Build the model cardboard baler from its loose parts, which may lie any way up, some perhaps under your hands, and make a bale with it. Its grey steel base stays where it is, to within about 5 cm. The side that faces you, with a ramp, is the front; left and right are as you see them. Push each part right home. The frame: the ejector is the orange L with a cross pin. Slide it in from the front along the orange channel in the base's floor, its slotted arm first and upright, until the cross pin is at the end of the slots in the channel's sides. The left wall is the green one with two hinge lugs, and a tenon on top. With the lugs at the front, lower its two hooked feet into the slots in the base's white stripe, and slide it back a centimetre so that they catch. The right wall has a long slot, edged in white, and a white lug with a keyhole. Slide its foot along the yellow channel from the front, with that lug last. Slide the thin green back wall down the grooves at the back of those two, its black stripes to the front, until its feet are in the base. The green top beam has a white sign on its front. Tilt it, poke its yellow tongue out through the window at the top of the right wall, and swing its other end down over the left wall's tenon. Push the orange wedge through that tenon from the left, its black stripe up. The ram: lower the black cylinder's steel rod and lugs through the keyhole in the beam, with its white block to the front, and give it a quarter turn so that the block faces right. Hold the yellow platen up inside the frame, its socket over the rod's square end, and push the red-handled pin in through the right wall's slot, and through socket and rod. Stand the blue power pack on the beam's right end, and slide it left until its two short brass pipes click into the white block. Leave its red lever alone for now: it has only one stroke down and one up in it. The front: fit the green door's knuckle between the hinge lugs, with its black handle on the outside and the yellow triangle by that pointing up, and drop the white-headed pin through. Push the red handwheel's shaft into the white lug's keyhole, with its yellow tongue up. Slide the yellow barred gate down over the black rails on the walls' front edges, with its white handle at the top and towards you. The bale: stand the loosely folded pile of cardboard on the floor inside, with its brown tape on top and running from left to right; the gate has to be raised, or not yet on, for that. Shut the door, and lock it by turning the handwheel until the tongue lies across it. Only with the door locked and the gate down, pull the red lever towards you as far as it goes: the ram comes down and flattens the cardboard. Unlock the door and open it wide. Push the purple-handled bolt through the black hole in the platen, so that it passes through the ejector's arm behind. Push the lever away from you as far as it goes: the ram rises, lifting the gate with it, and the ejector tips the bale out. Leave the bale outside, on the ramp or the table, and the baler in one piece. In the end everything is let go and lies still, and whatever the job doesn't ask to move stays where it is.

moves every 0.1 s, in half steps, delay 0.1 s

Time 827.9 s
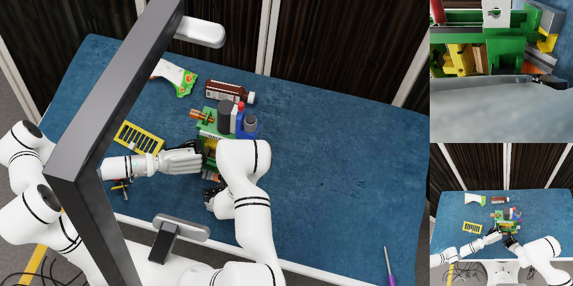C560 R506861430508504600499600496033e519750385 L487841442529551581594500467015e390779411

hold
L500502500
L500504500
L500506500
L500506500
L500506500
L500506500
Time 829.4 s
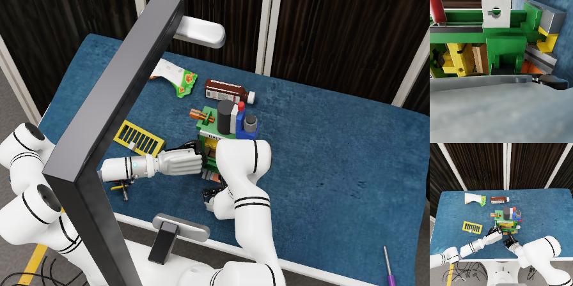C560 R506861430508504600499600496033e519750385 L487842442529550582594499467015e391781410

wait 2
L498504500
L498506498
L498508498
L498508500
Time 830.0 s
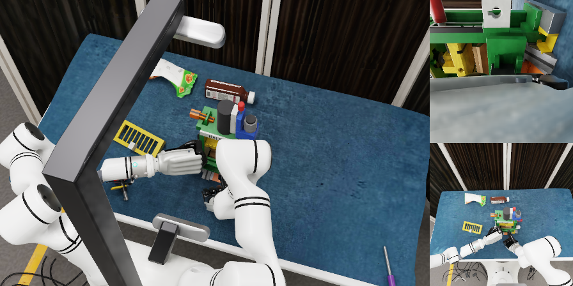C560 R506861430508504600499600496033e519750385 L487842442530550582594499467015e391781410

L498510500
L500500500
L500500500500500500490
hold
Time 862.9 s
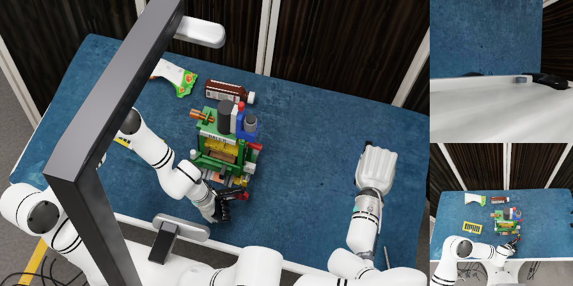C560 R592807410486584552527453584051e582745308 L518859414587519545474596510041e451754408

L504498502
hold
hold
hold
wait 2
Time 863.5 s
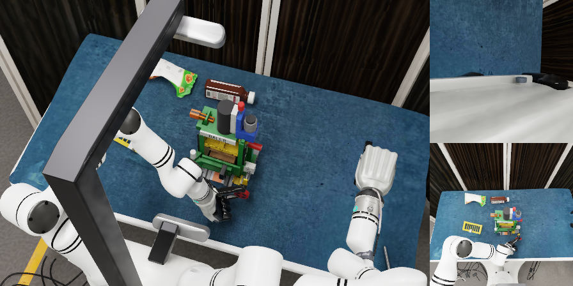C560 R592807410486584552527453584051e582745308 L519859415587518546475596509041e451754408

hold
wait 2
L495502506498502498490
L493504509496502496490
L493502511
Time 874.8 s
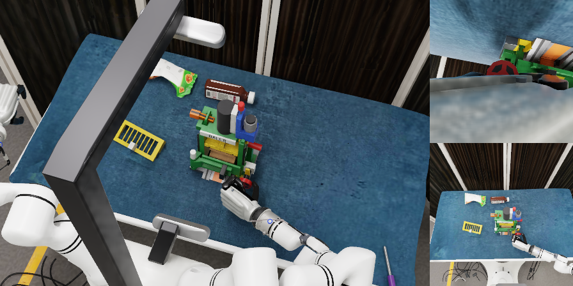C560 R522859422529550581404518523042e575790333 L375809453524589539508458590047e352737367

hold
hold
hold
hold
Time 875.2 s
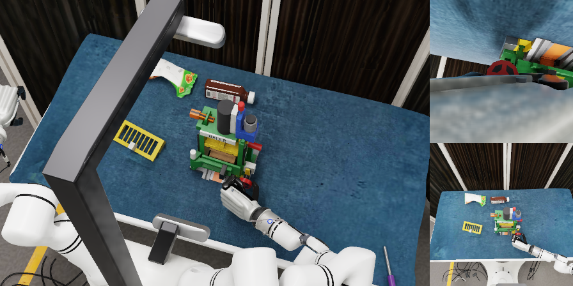C560 R522859422529550581404518523042e575790333 L374810452523589541509457590047e352738366

R502500500
R504498500
R504500500497500488490
R502500500492500475490
R502498500491500471490
R502498500489500471490
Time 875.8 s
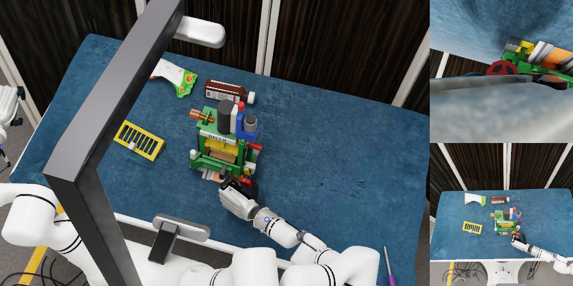C560 R522859422534550580407528522042e576788333 L374810452522589541509457590047e352738366

R502498502489500471490
R502500502491500471490
R502500500491500471490
R502500500489500471490
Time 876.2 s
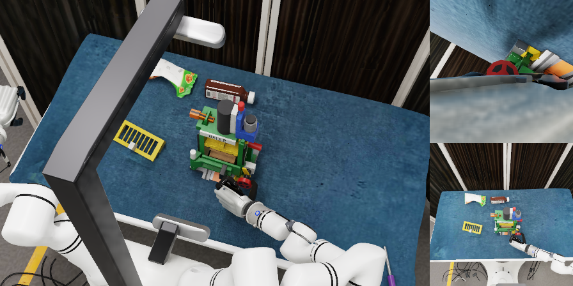C560 R522859422544547576415548519042e578784333 L374810452522589541509457590047e352738366

R502500500489500471490
R502500502491500471490
R502500502491500471490
R502500502491500471490
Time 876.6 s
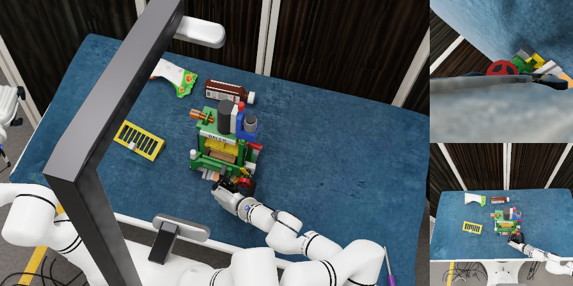C560 R522859422553543573426566515042e576786337 L374810452522589541509457590047e352738366

R502500502491500471490
R502500500489500471490
R502500500489500471490
R502500502489500471490
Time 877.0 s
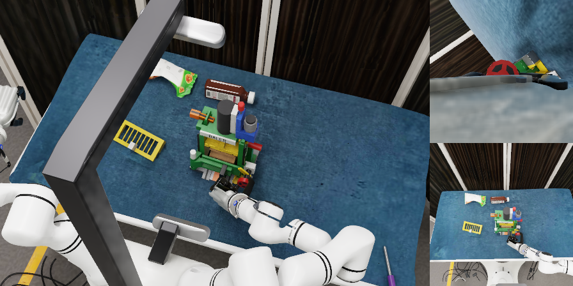C560 R522859422561537570441580510042e572787345 L374810452522589541509457590047e352738366

R502500502491500471490
R502500502491500469490
R502500502489500469490
R502500502489500469490
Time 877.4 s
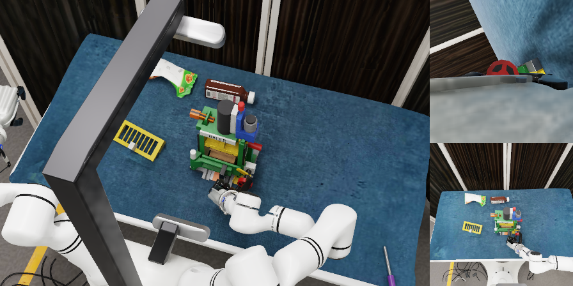C560 R522859422568529568458591504042e565786357 L374810452522589541509457590047e352738366

R502500502491500471490
R502500502491500471490
R502500502489500471490
R500500502489500471490
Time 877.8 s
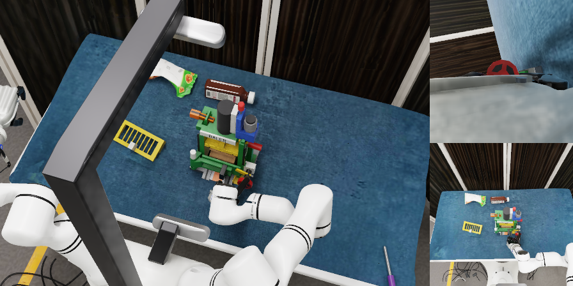C560 R522859422573519566477597497042e555785368 L374810452522589541509457590047e352738366

R500500502489500471490
R500500500491500469490
R500500500492500475490
R500500500492500479490e449482527
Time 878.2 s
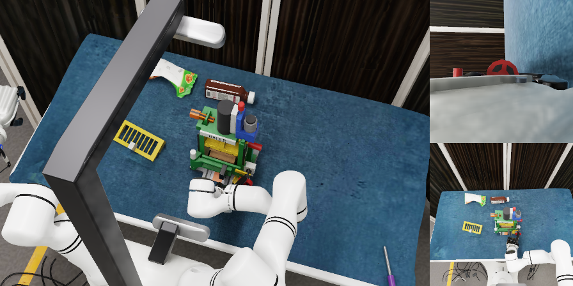C560 R522859423575509565496599490042e542784376 L374810452522589541509457590047e352738366

R502500502492500479490e452478524
R502500502492498479490
R502500502494500481490
R500500500494500481490
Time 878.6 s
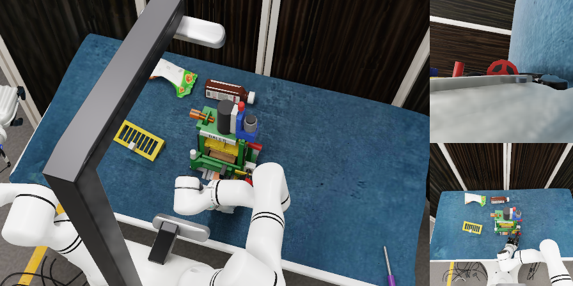C560 R522859423576502565510598485042e532782379 L374810452522589541509457590047e352738366

R500500500494500481490
R500500500492500481490e447486509
R500500500500500500490
R500500500500500500490
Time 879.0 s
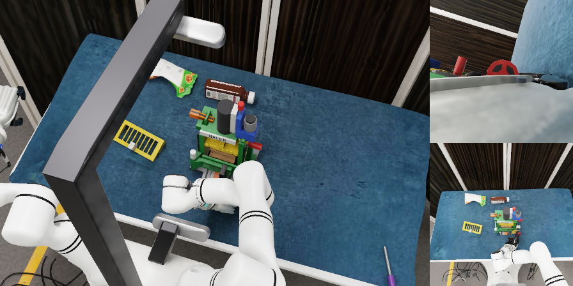C560 R521859423576496565521596482042e524782381 L374810452522589541509457590047e352738366

hold
hold
hold
Re504508496
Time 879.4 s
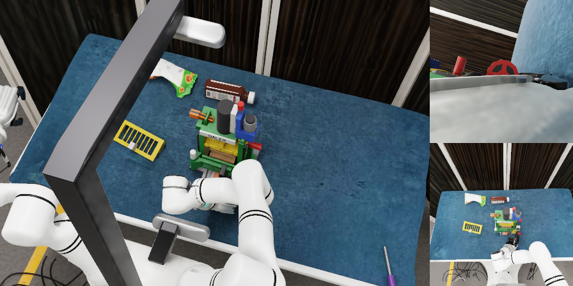C560 R521859423576495565521596482042e524781381 L374810452522589541509457590047e352739366

R502500500500500500516 L505498516503500506488
R502500500500500500516e496488504 L509498531507500513488
R495500493500500500512e487482507 L537510534507502511494
R487498493 L556526525503504508500
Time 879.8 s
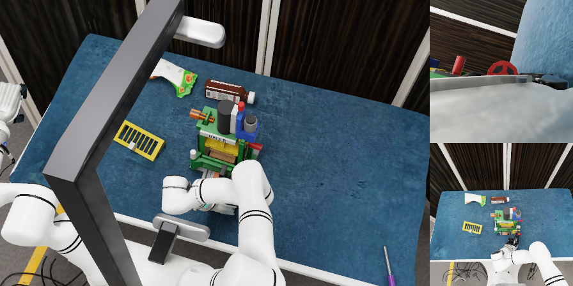C560 R521859422576496565521596481045e523781381 L375810455516589543512455589040e352742368

R483500488 L565532518502504504500
R478500480 L563534512502504504500
R470500475 L564538506500504504500
R464502473e462488502 L566540504498504504500
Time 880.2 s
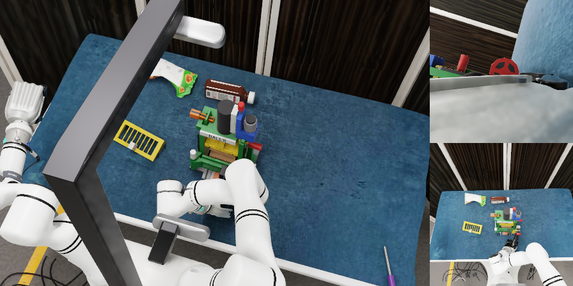C560 R518859419576495565521596482046e520780381 L387816459511589544517455588040e352754374

R480500476497504510500e491474509 L566540502498504504500
R495498486496508520500 L568542498500506504500
R511494493498514524500 L564544498500506504500
R515494487496514524500 L562544498500504504500
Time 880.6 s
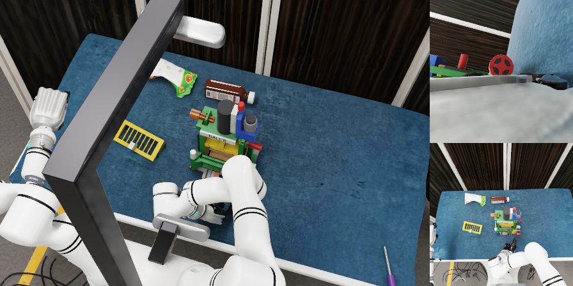C560 R514859414578503562512597479046e521777382 L399824459508590543522456587040e355767379

R520494484496514526500 L563544496499504506500
R524494484496514526500e570470498 L563544494497506506500
R530492485496514524500e575470493 L563544494497506506500
R534490485498514524500 L561544494499506506500
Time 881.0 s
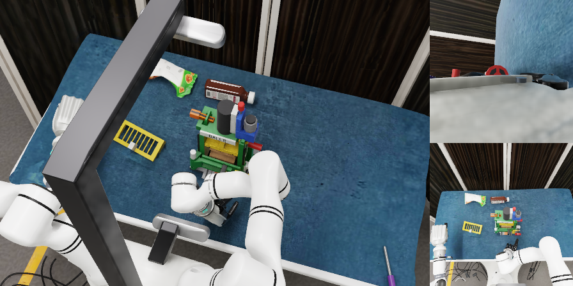C560 R517859411581520555493597476046e534773382 L411833458505591542527458587040e361780383

R536490483498516524500 L561546492500506504500
R538488481496516524500 L561546490499506506500
R542486480496516524500 L561546490499508508500
R542486480498516524500 L561546490501508508500
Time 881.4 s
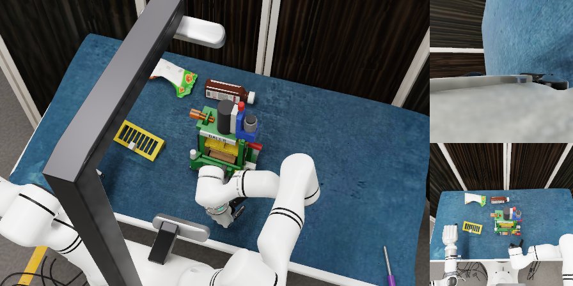C560 R523857407581534547475593474046e550769377 L423842456502591542532460586040e370790385

R546486480498518526500 L557548489501508510500
R548484478498518526500 L557550487501510510500
R548484480498518522500 L551546489501510510500
R555482475498522526500 L543548492501512512500
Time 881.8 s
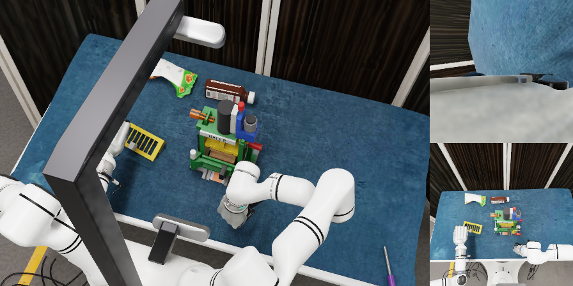C560 R531854403578549538457587476046e566765366 L433851454498591542539462584040e378798386

R563478470497526532500e576460399 L539550494501514514500
R550486479498520520500e546468432 L524532496501510510500
R548482480500522518500 L512526505500506504500
R552476477500524526500 L503530514
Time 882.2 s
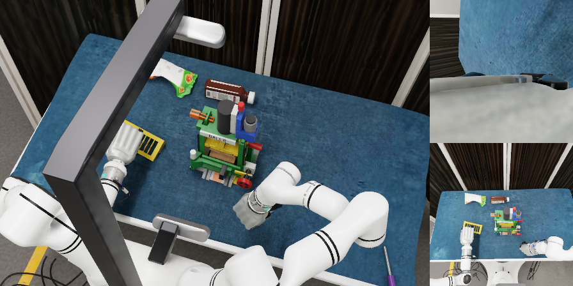C560 R540851398572563528440578480046e578760350 L439859454495590543547464581040e384802386

R573472469499532530500 L501524508
R571472468499536530500 L504508502
R565472468499536530500 Le507498511
R561472469501534530500 Le507496513
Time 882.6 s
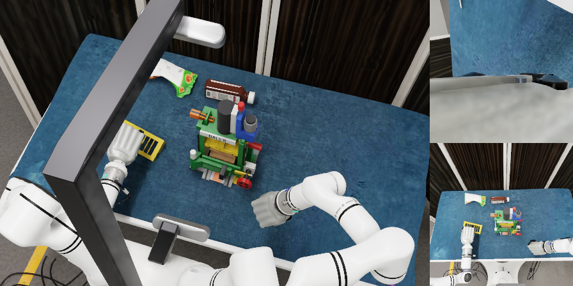C560 R551845393562577517423564493046e584758331 L439863455495590543548465580040e386803387

R557472471501536528500
R553470475501536528500
R548470478504534526500
R546470480504534526500
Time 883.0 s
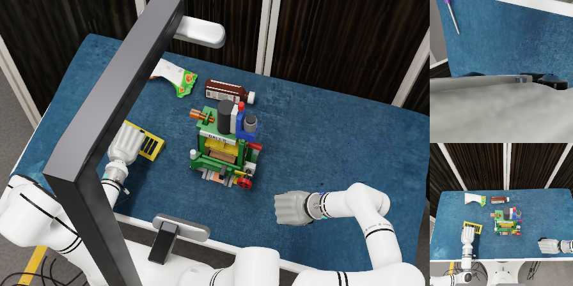C560 R560839389547588507412546512046e585759316 L440863455495590543548465580040e387802388

R542472484506534525500
R537470489508534525500
R533472491508534525500
R533472495508534525500
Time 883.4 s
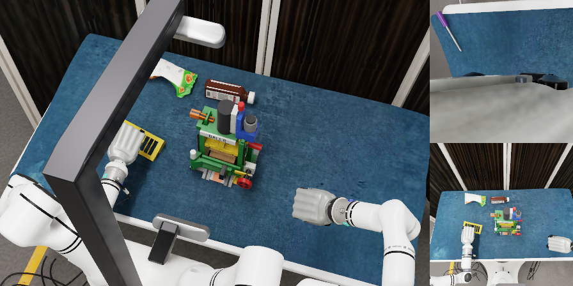C560 R568833387532595502411530534046e583760306 L440863455495590543548465580040e387802388

R530472499508534525500
R528472503510534525500
R528472507510534525500
R527472509510534523500e489506471
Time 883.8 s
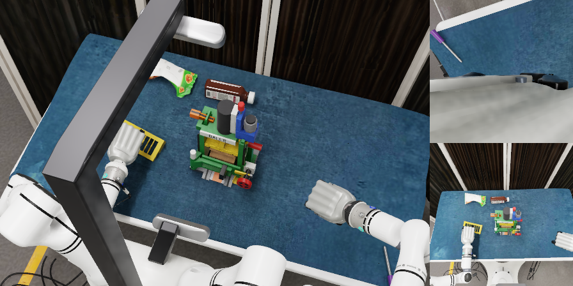C560 R573827387516599503417512555046e581763299 L439863455495590543548465580040e387802388

R529472515510534523500e488504473
R529472515510536523500 Le507498511
R528474519510536523500 Le507498511
R526474520510534521500
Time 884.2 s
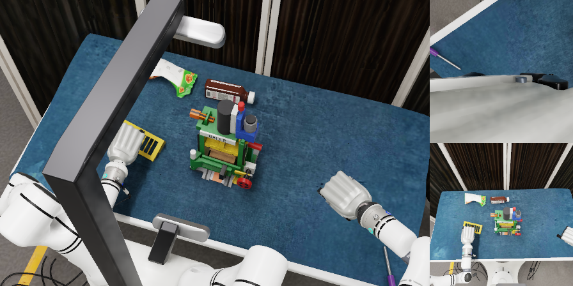C560 R578822390500600508432494573046e578765294 L439863455495590543548465580040e387802389

R526474522510534521500
R526474524512534521500
R526474526512536521500
R526474526512536521500
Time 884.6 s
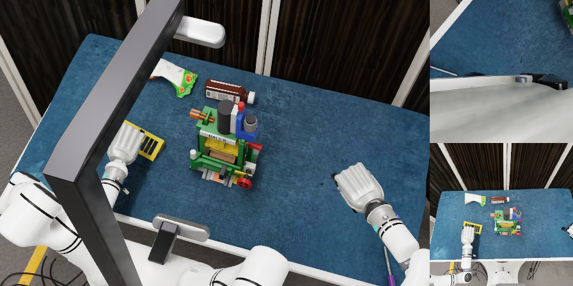C560 R583816395488598517453479586046e576768290 L439863455495590543548465580040e387802389

R525476528512536519500
R525478528510536517500
R524480528510536517500
R524482526511534515500
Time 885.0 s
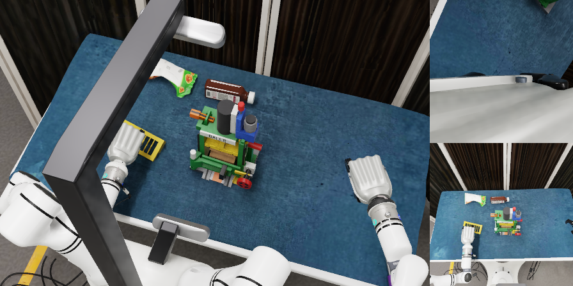C560 R587811402481594529479468592046e573772287 L439863455495590543548465580040e387802389

R515490515507522511500
R511492513507520509500
R511492515507522509500
R511492515507522509500
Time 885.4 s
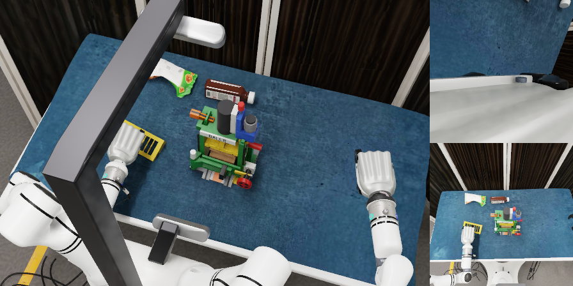C560 R590809406480590538497461592046e571776285 L439863455495590543548465580040e387802389

R507498509503516506500
R505498507505516507500
R505498509507520507500 Le507498509
R505498511507522507500 Le507498509
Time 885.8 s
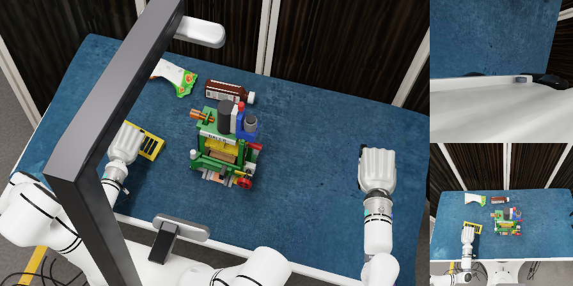C560 R592807408481588544510457590046e569779285 L439863455495590543548465580040e387802389

R503500506503516506500
R504500504506516505500
R501500506508520505500
R498500504506512505500
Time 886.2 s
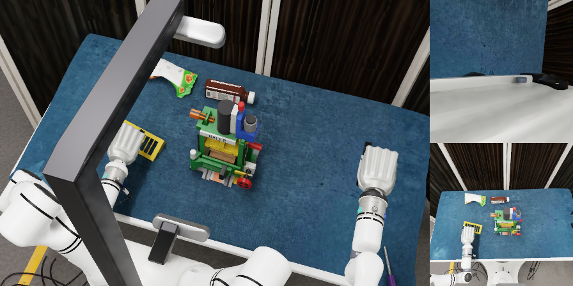C560 R592807410485585550523454585046e567784286 L439863455495590543548465580040e388801390

hold
hold
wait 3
L499512506
L499524512
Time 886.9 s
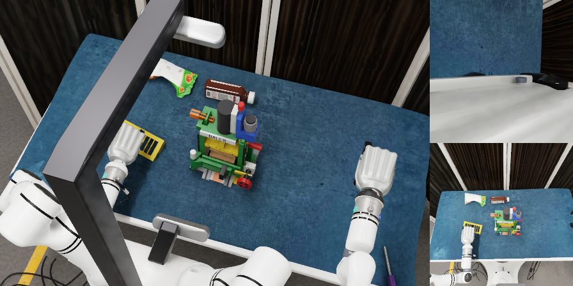C560 R592807410485584552527453584047e565788286 L439863455495590543548464580040e388802390

L501530512
L503526510
L503520508
L503516506
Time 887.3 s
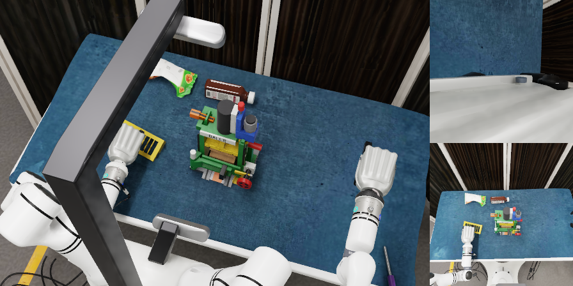C560 R592807410485584552527453584047e565788286 L439868458495590543548465580040e391803390

L503514506
L503514506
L504514504
L504514504
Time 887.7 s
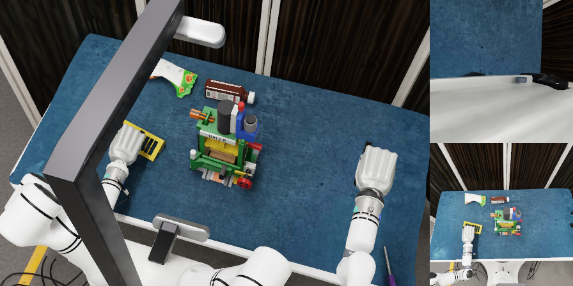C560 R592807410485584552527453584047e565788286 L438871459495590543548465580040e393804389

L504508502
L504502500500500500462
L502500500500500500462
L502502500500500500484
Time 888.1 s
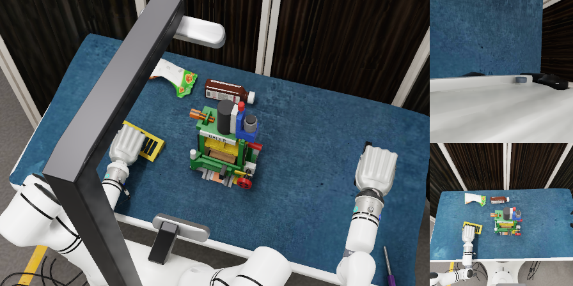C560 R592807410485584552527453584047e565788286 L439872459495590543548465580020e394805389

L502500500500500500484
L502500500500500500484
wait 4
L502472500
L502444500
